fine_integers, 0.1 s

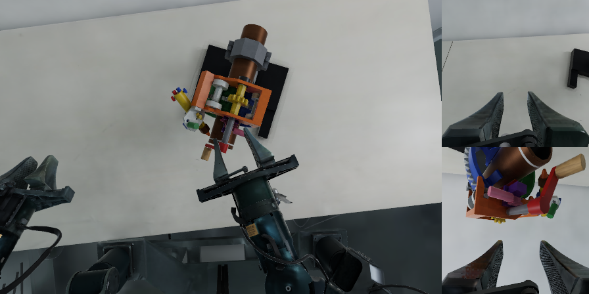R 313 -34 309, 89 27 -36, -29 96 1, 50. L 291 316 292, 74 3 -67, 4 -100 -1, 34. Camera 296 -17 696, 2 1 -100, -5 -100 -1
31272,-3429,30888,-2837,19270,2024,5007,29116,31600,29159,-28534,-462,-12630,3431

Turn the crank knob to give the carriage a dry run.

31439,-5906,31331,-4276,18792,1018,5036,29102,31607,29149,-28539,-487,-12645,3440
